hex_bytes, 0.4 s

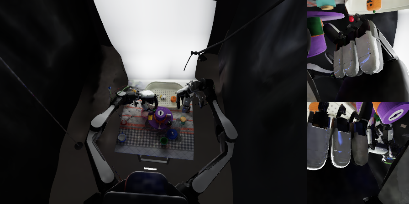R 185 988 547, -56 51 -65, 26 -63 -73, 57, tips 34 113 73, 37 31 79, 22 74 7, 37 72 -7, 50 71 -23. L 13 1072 586, 57 50 -65, 76 0 65, 19, tips 25 -93 77, 25 -47 78, 19 -76 9, 34 -74 0, 49 -77 -18. Camera 1162, 1 86 52, 100 -1 0

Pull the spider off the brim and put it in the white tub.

811A7B8E26E83C2B57500800800800800800800800800800800800800800800800800800800800800800FFF800800800800800800800800800800800800800800800
